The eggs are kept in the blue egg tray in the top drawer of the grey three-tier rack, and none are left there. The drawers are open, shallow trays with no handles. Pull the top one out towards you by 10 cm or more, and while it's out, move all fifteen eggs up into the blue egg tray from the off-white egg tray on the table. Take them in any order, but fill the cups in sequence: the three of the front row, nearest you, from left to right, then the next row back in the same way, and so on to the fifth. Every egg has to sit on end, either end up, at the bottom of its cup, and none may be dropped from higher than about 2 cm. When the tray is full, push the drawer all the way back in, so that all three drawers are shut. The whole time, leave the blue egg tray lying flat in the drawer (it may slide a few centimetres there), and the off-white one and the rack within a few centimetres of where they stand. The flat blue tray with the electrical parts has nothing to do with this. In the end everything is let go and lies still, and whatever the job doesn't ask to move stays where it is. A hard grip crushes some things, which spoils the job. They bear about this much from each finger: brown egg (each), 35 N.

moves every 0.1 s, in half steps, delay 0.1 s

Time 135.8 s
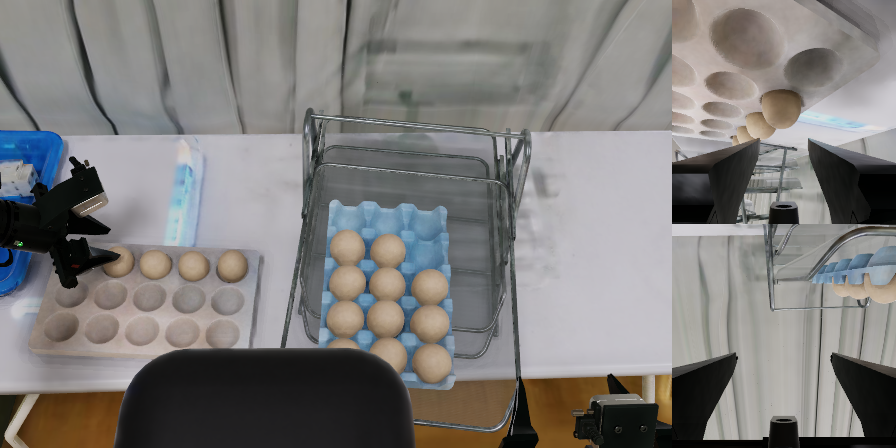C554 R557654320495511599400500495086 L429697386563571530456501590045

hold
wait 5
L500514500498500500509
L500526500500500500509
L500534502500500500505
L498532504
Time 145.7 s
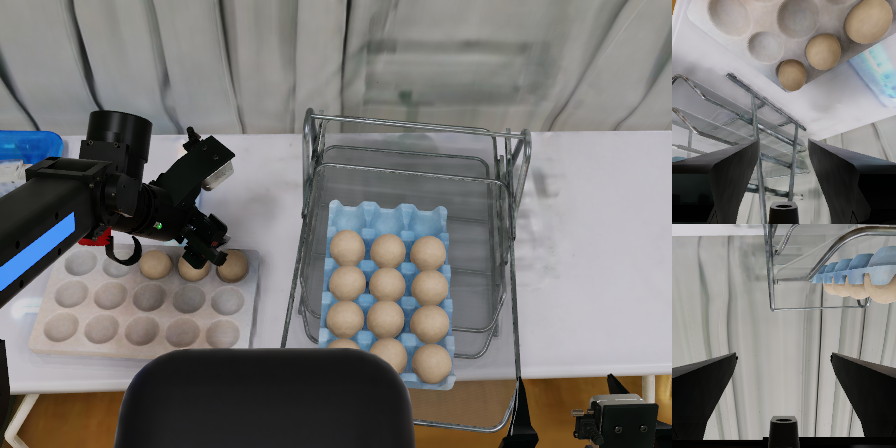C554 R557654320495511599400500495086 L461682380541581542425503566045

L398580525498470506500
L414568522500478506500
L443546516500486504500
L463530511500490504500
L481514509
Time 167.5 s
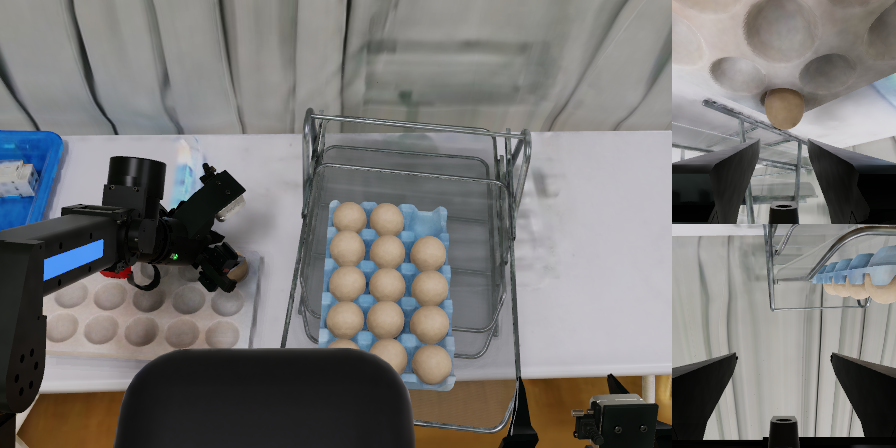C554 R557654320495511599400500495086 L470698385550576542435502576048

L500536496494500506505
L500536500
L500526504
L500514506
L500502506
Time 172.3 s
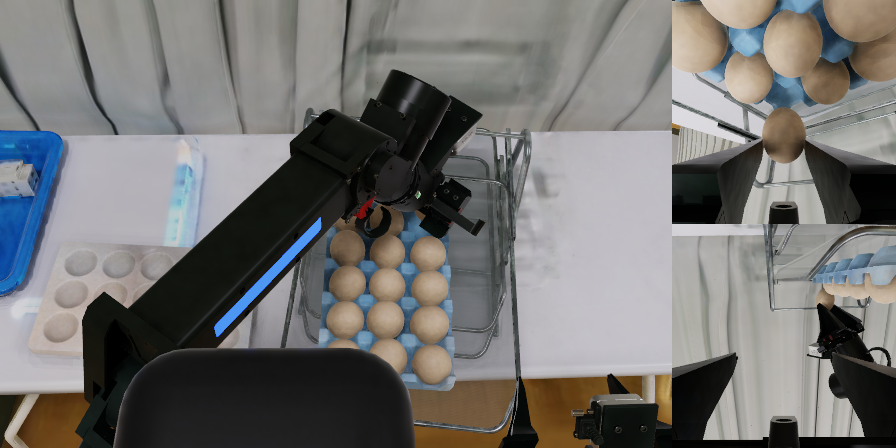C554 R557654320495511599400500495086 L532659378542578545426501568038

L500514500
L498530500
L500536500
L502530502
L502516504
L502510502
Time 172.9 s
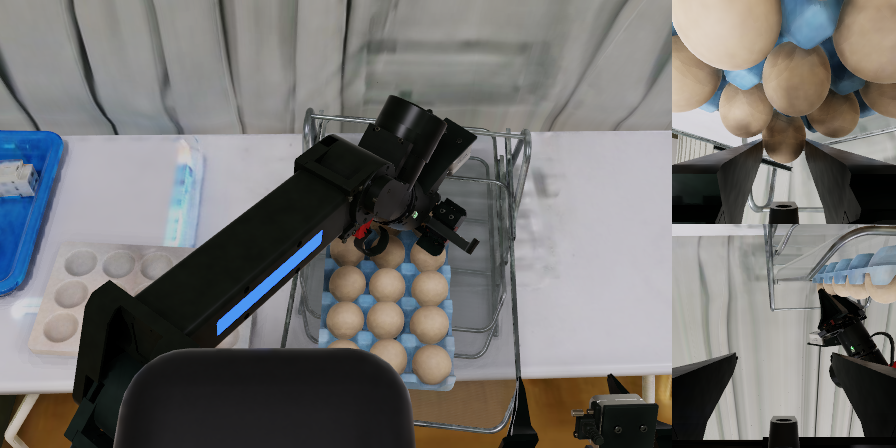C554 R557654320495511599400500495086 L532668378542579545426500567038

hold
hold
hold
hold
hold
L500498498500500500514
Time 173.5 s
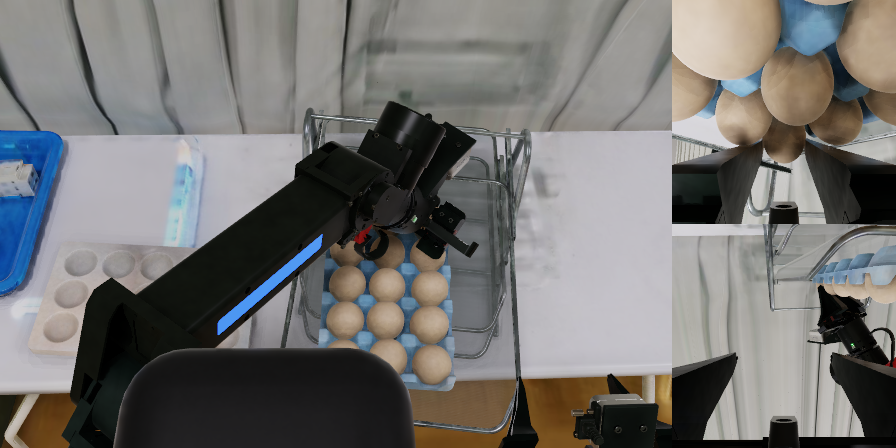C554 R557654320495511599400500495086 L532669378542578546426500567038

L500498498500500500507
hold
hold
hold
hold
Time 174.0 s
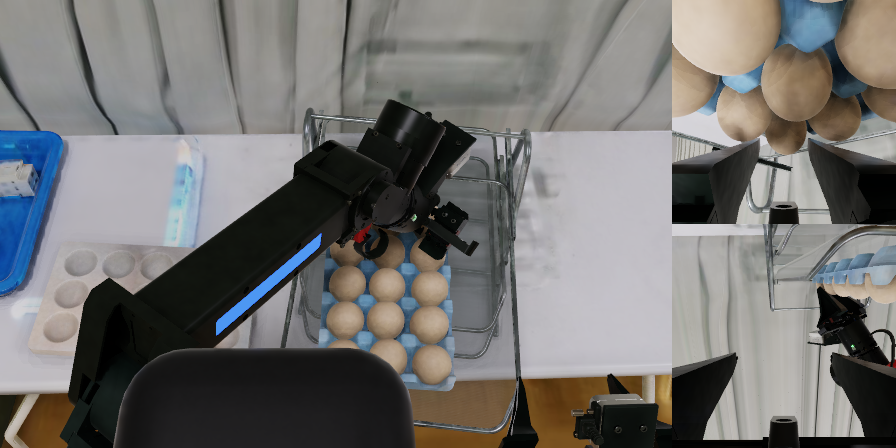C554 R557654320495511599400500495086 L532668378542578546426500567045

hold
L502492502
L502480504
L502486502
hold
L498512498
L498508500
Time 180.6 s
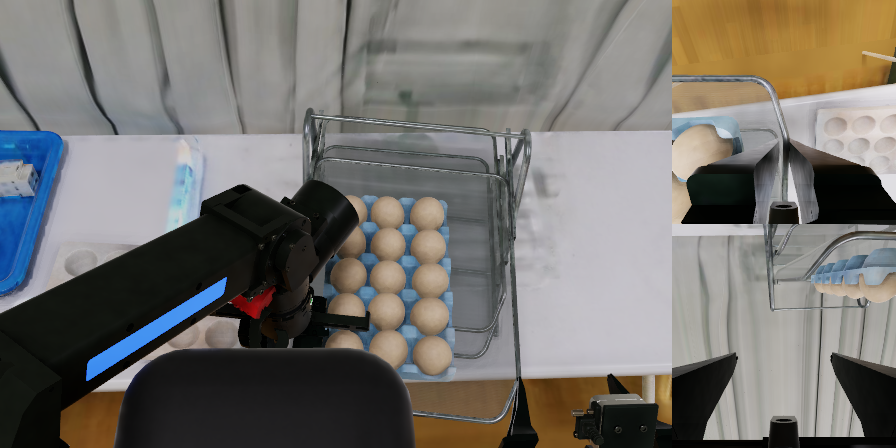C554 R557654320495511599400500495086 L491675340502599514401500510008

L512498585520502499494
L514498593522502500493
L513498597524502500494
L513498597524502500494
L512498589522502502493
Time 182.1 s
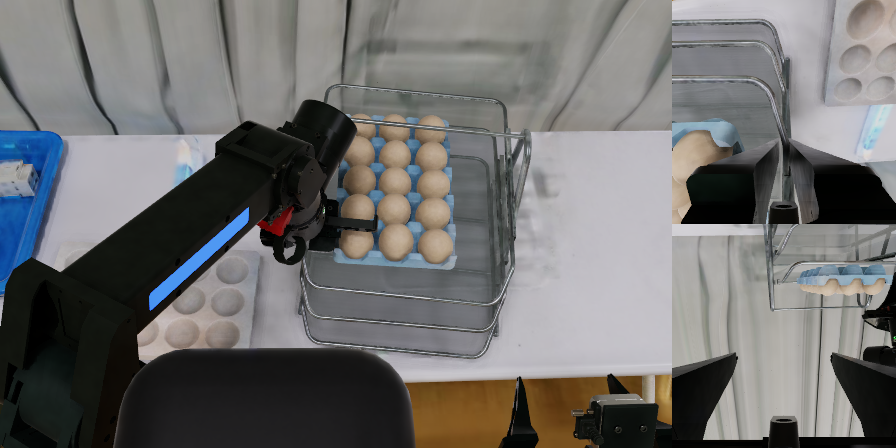C554 R557654320495511599400500495086 L495675374505593536401501511008

L504500506
L504500506
L504500506
L502500504
L502500504
L504500504
L502500504
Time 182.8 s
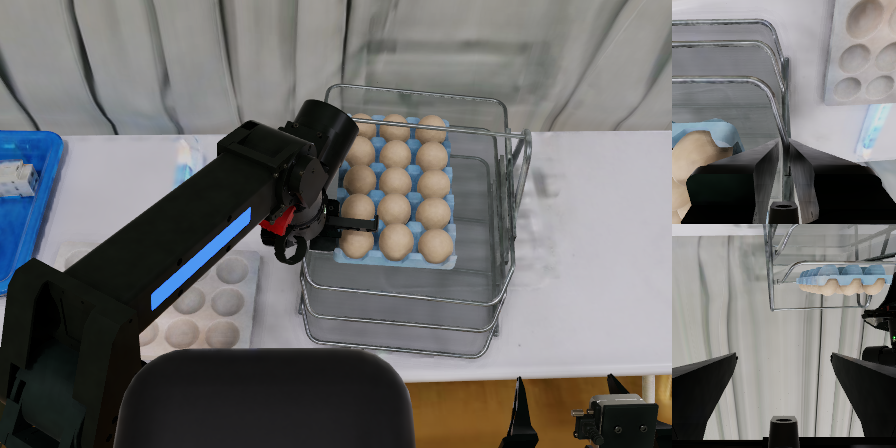C554 R557654320495511599400500495086 L495675374504593536401500511008

L502500504
L502500504
L502500504
L502500504
L502500504
hold
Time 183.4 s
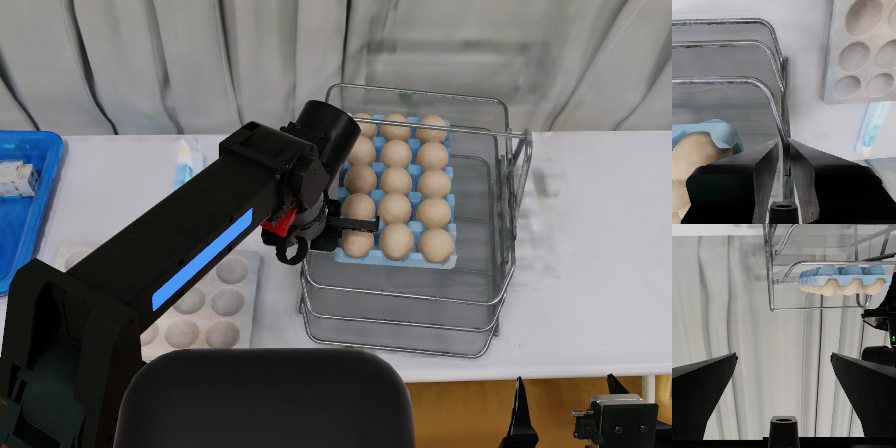C554 R557654320495511599400500495086 L495675375504593537401499512008

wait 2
L502500502500498498519
L502500502500498498519
L500502496498498496513
L489500487492496497500
L489498489492496497500
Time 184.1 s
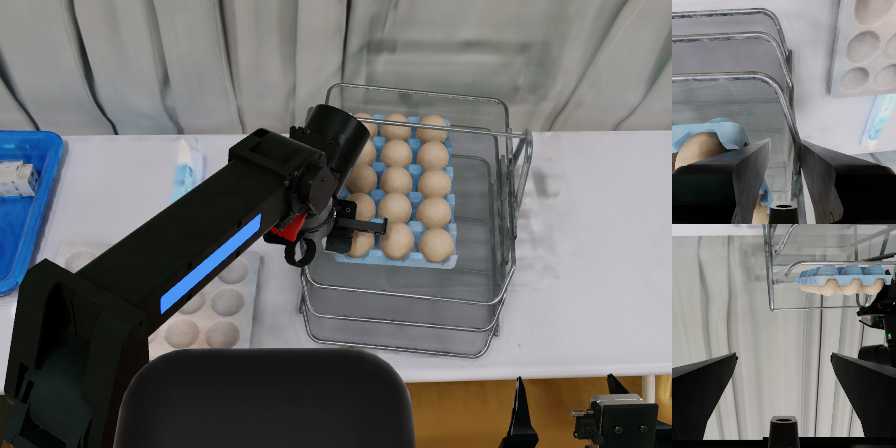C554 R557654320495511599400500495086 L497676375504592540401499514026

L491496491494496498500
L494496496
L500486500
L502478502
L498456500
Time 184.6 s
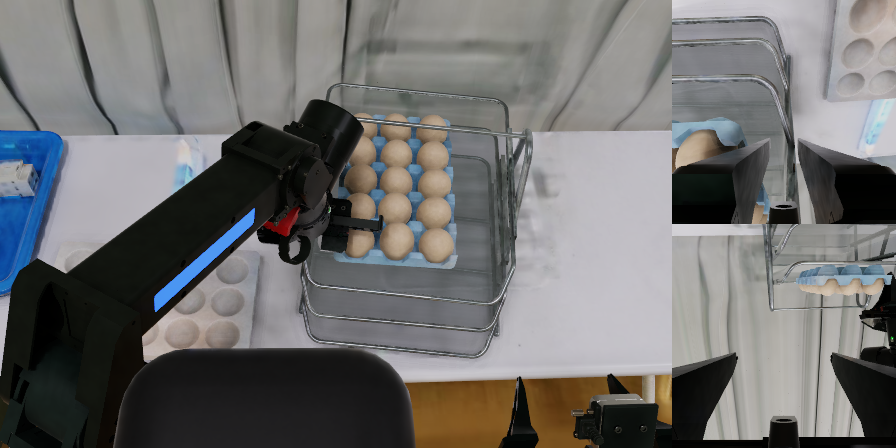C554 R557654320495511599400500495086 L496672375505592539401500512026

L494444496
L460450467
L426466441
L418478442
L431482457
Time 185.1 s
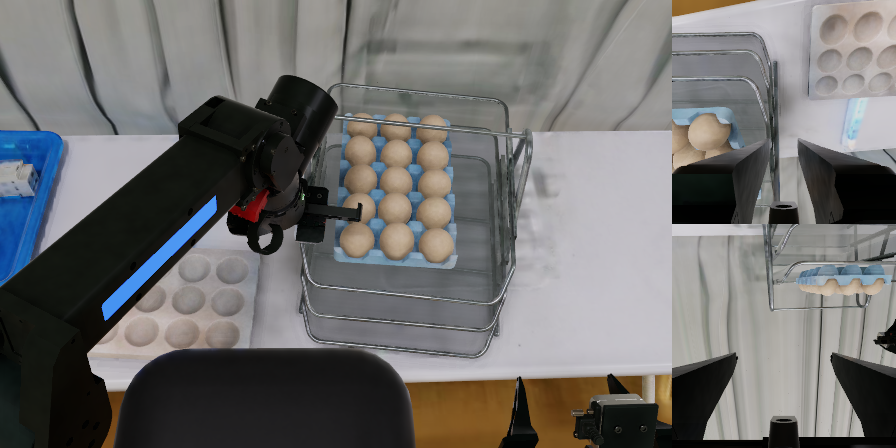C554 R557654320495511599400500495086 L485661367504593537401500510026

L458494469
L475498480
L492500493
hold
hold
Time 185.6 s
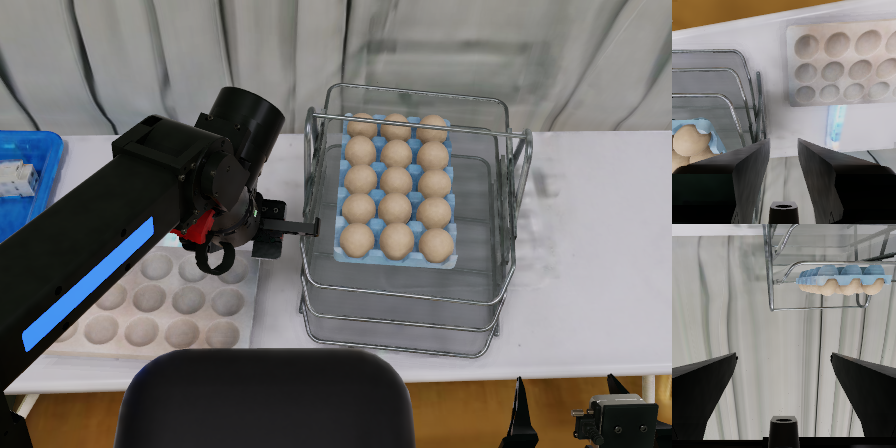C554 R557654320495511599400500495086 L479660362505593537401501511026

hold
hold
hold
hold
hold
hold
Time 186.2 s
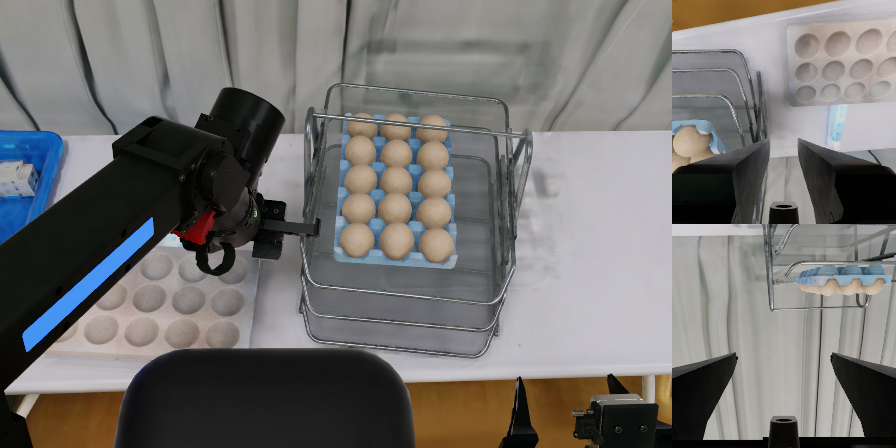C554 R557654320495511599400500495086 L479660362505593537401500512026

hold
hold
hold
hold
hold
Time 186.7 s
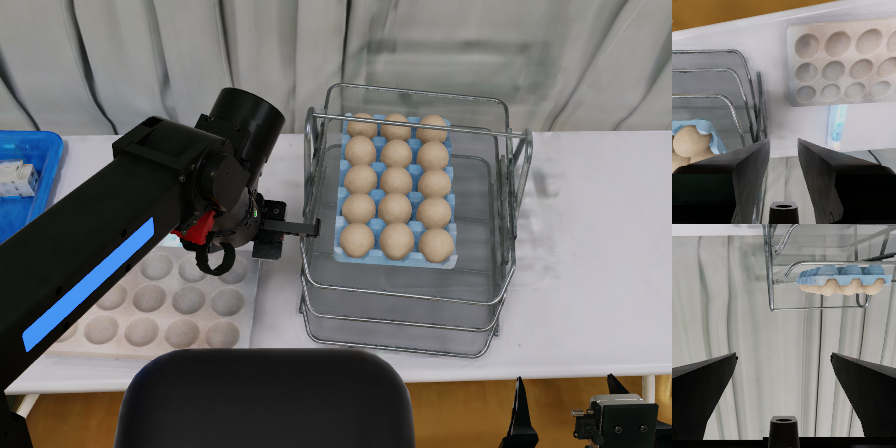C554 R557654320495511599400500495086 L479660362505593537401500512026

hold
hold
hold
hold
hold
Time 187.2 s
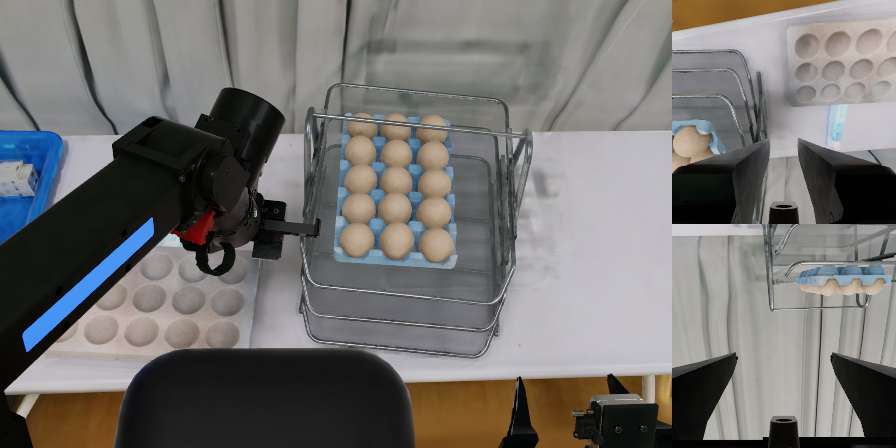C554 R557654320495511599400500495086 L479660362505593537401500512026

done
